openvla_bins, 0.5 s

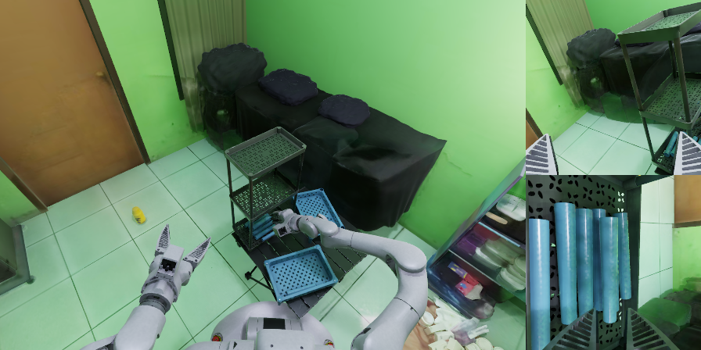R 53 217 1335, -46 5 89, -38 -91 -15, 27. L -224 178 798, 5 -44 90, 94 32 10, 119. Camera 1187, 2 -70 -72

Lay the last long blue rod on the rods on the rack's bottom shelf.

142 139 113 125 130 126 60 128 128 128 128 128 128 253
